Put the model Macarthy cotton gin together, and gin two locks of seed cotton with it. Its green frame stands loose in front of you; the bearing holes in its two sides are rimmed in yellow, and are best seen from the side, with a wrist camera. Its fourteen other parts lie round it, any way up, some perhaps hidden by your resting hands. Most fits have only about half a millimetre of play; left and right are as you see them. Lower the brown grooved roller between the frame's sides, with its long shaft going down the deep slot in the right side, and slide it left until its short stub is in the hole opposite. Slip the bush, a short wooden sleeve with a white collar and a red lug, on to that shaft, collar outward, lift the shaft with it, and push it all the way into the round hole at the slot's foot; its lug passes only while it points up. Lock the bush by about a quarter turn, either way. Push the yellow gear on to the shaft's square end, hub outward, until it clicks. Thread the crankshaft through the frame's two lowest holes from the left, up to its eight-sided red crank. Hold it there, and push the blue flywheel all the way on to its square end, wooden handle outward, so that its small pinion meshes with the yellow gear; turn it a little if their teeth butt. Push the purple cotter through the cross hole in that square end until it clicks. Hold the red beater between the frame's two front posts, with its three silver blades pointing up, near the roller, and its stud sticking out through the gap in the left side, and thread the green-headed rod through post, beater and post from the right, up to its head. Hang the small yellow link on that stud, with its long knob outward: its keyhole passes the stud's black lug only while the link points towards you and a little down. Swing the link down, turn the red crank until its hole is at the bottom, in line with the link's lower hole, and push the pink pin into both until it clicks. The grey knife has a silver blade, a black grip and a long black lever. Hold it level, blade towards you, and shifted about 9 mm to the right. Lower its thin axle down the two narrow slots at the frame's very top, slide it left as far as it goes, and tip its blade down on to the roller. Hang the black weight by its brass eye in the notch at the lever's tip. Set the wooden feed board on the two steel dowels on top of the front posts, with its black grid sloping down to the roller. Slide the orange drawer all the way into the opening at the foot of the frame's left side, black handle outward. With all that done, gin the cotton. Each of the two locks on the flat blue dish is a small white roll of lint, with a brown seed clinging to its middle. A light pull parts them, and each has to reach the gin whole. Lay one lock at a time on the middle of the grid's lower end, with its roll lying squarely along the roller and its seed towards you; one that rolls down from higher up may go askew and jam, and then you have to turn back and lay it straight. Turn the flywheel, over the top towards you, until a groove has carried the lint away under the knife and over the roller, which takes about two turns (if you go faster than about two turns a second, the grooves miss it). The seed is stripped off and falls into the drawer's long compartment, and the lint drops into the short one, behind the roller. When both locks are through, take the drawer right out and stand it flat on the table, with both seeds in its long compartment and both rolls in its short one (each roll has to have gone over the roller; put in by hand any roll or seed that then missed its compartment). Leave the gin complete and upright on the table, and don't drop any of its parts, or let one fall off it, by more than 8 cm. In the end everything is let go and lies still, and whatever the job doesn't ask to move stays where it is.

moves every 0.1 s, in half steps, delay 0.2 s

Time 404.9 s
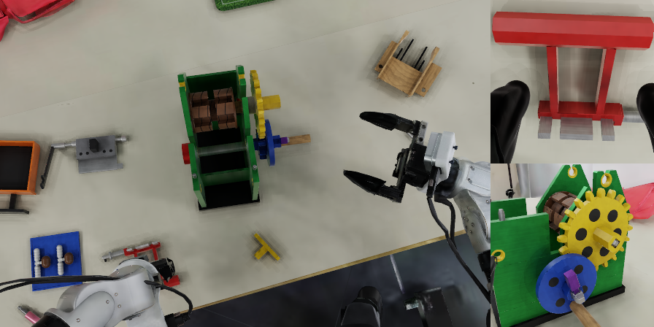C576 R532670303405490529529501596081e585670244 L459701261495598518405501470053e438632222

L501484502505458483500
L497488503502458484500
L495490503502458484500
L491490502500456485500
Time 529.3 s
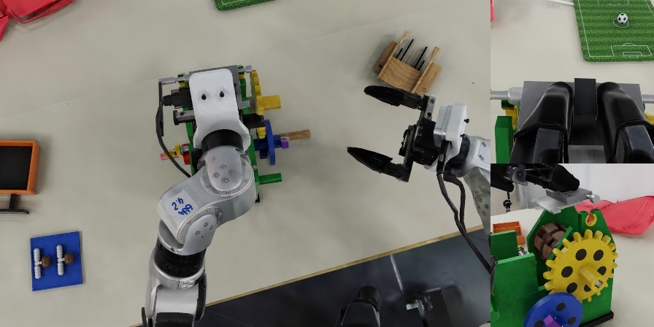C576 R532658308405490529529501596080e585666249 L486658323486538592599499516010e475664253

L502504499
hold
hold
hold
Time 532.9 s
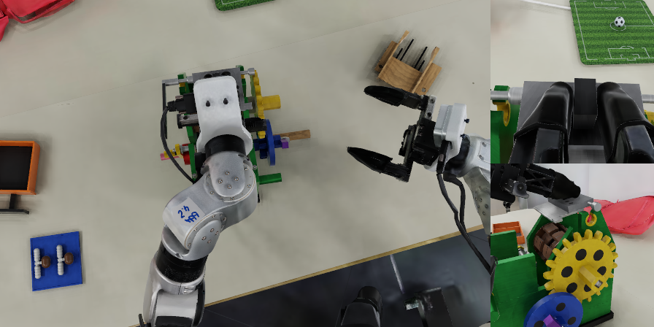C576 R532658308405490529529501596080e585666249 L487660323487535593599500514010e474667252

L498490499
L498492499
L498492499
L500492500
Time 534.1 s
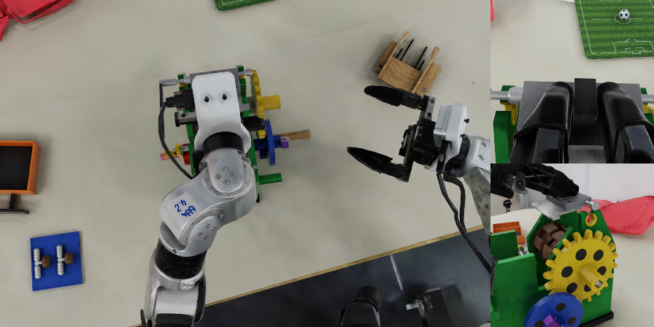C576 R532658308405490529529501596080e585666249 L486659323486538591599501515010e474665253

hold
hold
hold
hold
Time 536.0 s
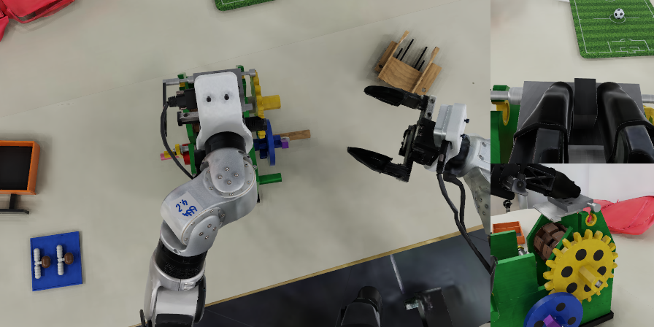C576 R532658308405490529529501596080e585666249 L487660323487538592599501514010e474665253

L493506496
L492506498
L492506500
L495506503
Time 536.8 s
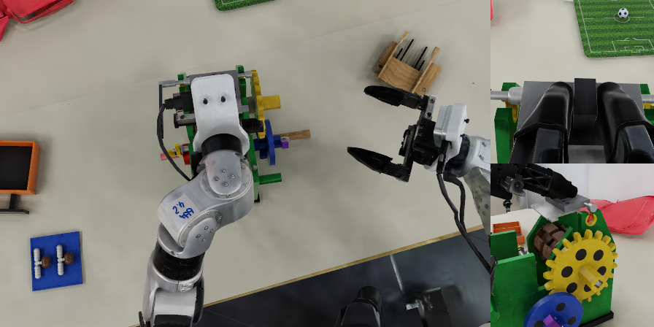C576 R532658308405490529529501596080e585666249 L486660323487538592599501514010e474666252

L503502503
L504502501
L506502500
L504504499
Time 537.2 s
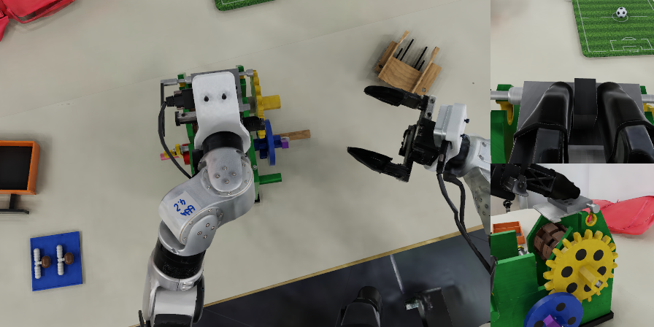C576 R532658308405490529529501596080e585666249 L486660323487538591599501514010e474665253

L501508498
L501510498
L501512498
L498512499
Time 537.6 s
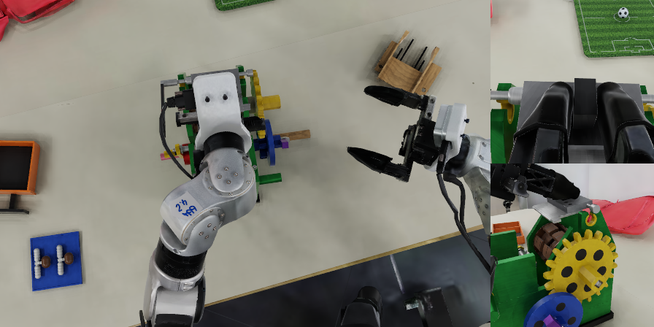C576 R532658308405490529529501596080e585666249 L486660323486538591599501515010e474666252

L498512499
L498510499
L498506499
L498506499
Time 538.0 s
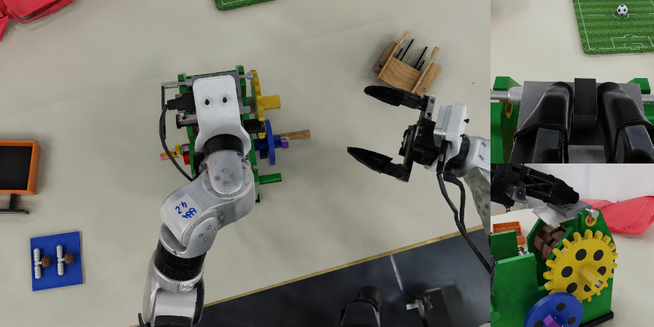C576 R532658308405490529529501596080e585666249 L486662323487538592599501514010e474667252

L498506499
L498506499
L498504499
L498504499
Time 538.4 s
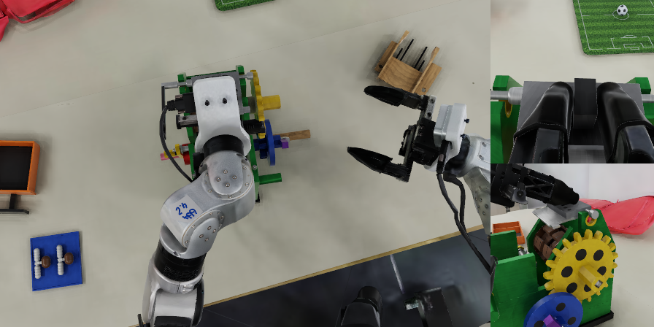C576 R532658308405490529529501596080e585666249 L486662323487538592599501514010e474667252

L498504499
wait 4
L500506500
L502508501
L502510499
L502512499
L504508499
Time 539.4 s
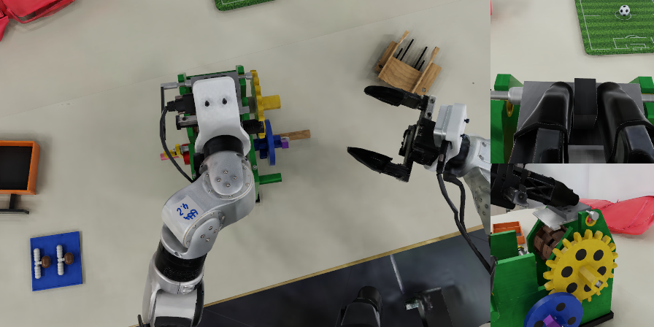C576 R532658308405490529529501596080e585666249 L486663323486538592599501515010e474667251

L504496501
L504494501
L502496501
L502496501
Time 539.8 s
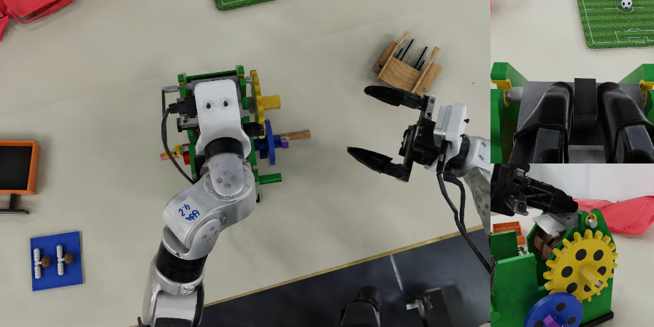C576 R532658308405490529529501596080e585666249 L486665323486539591599502514010e474668251

L504494501
L502496501
L502496501
L501496502
L499496502
hold
L496496501502496501490
L491494502501494502490
L491494502501494502490
L493498502
L495502503
L496502501
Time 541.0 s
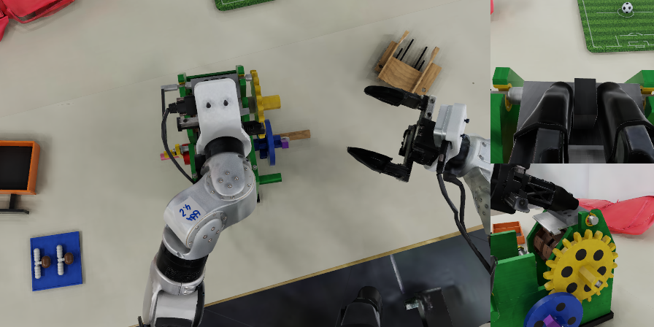C576 R532658308405490529529501596080e585666249 L486664323485538591599502516010e474668251

L496502501
L496502499
L494502498
L495502496
L497500497
hold
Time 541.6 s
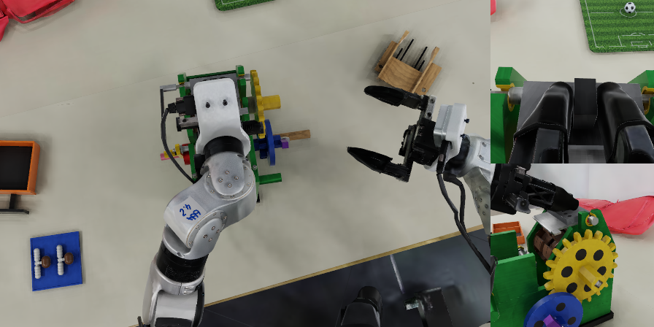C576 R532658308405490529529501596080e585666249 L485664323484538591599502516010e474668251

L496498499
L496498501
L496498501
L496498501
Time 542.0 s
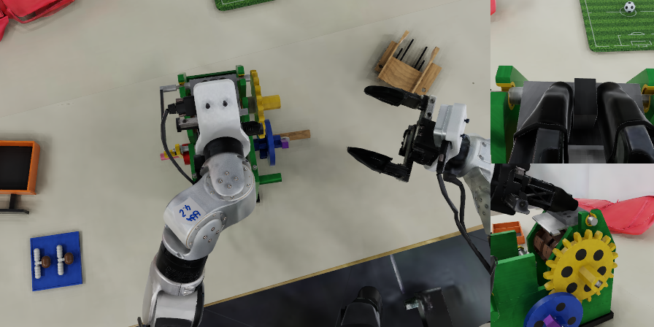C576 R532658308405490529529501596080e585666249 L485664323484538591599502516010e474668251

L493498502500496500490
L489498501
L487500501
L486500498
L486500498
L486500498
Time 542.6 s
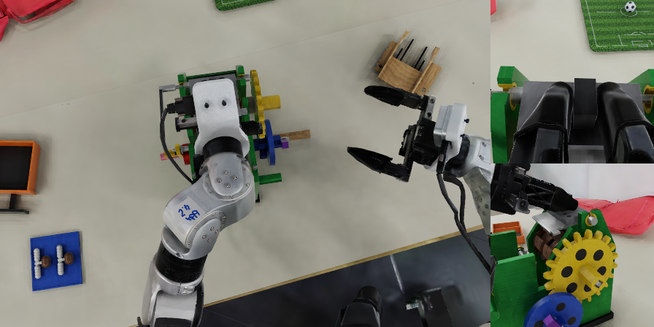C576 R532658308405490529529501596080e585666249 L485664323484538591599502516010e473668251

L488500499
L488498499
L490498499
L492500500
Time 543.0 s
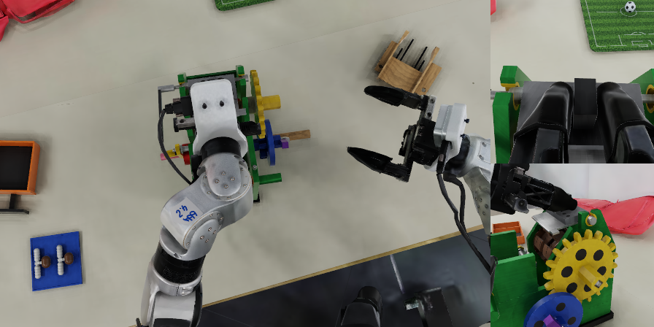C576 R532658308405490529529501596080e585666249 L484664323485538591599502516010e473668251

L494500500
L494498500
L494500500
L496500501
L496500501
L496500501
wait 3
L499500498514502502490
L502500494529508502490
L504500493539508503490
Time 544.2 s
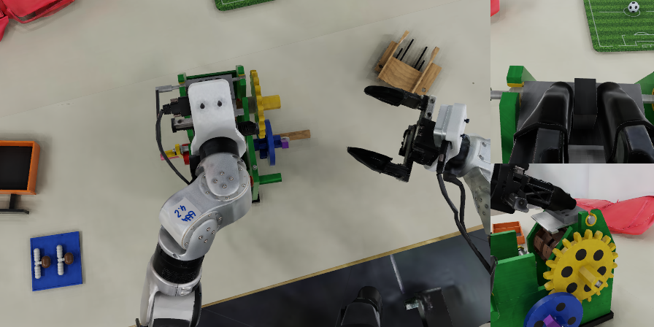C576 R532658308405490529529501596080e585666249 L484664323484536592599502517010e472670249

L502500494542504506490
L502500494541500508490
L504500495543500508490
L501500496530500504520
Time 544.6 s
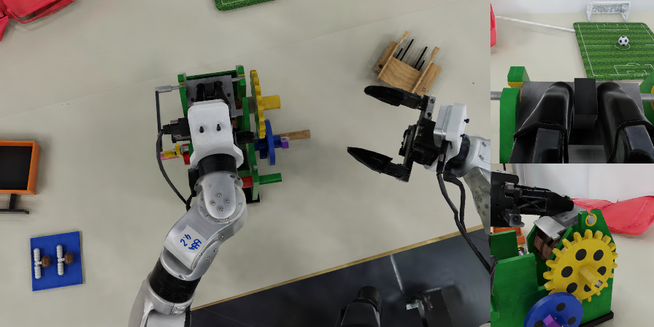C576 R532658308405490529529501596080e585666249 L484665322486513598599500514010e468676243

L501500498514500502520
L504500499502502499515
L516504501499508498500
L516504501499508498500
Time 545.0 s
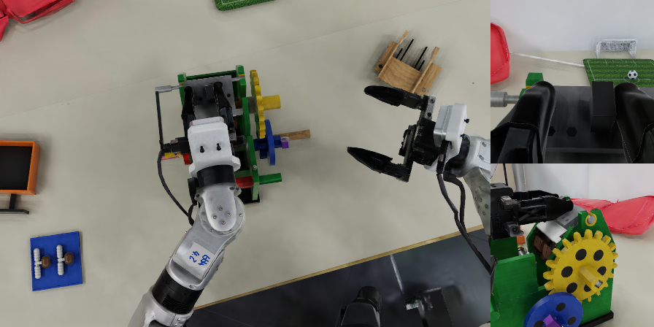C576 R532658308405490529529501596080e585666249 L481664321482500598598502518029e467679239

L518504501499508498500
L516504501499508498500
L514494473
L516482444
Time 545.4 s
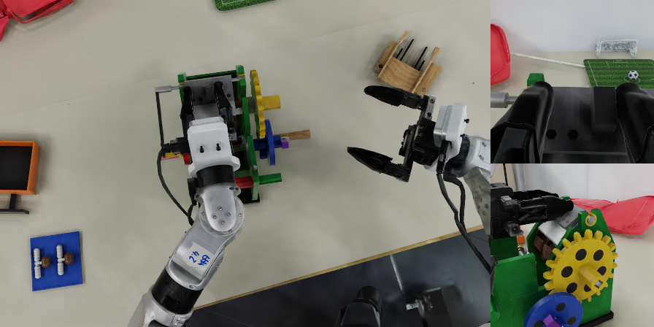C576 R532658308405490529529501596080e585666249 L482664321483500599598502517029e467679239

L486454446494490492500
L454436466489478488500
L421426479485470487520
L412428479483470487520
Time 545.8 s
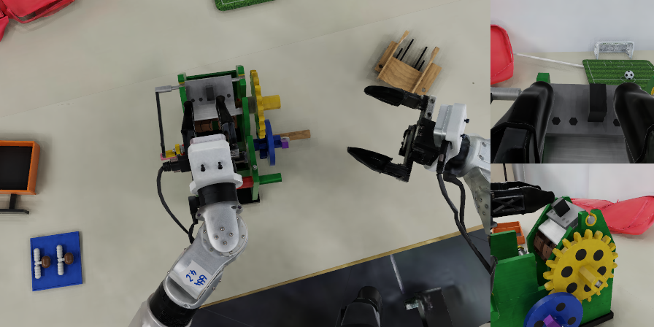C576 R532658308405490529529501596080e585666249 L481659314480501598598501520029e467679238

L412454473484476485512
L420480469484484485500
L424494468487488486500
L432504468491490487500
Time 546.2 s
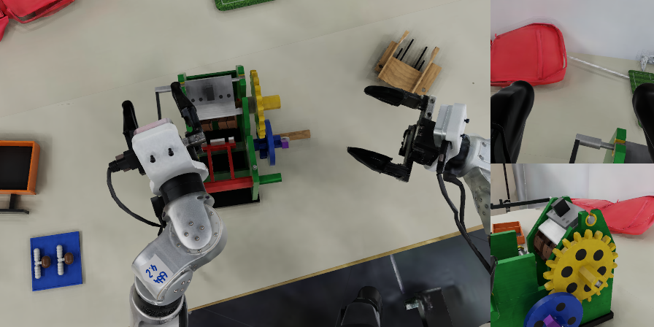C576 R532658308405490529529501596080e585666249 L464647310461512591592493540049e468673246

L434520469494490486500
L437530467494492486500
L460520478495496490500
L465522477496496493500
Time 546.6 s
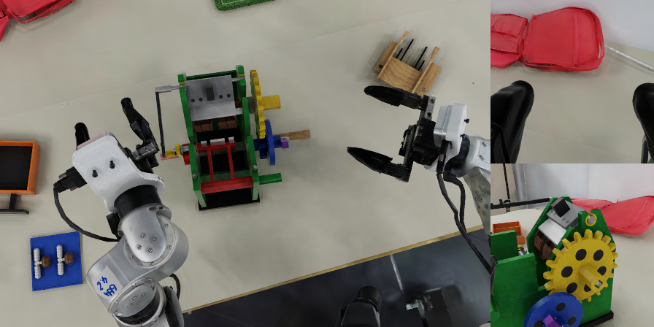C576 R532658308405490529529501596080e585666249 L450649303454520587586487549049e465673244

L460532474494496492500e467514463
L449540467494494492500e458518451
L471522479498498493500
L475522478500498494500
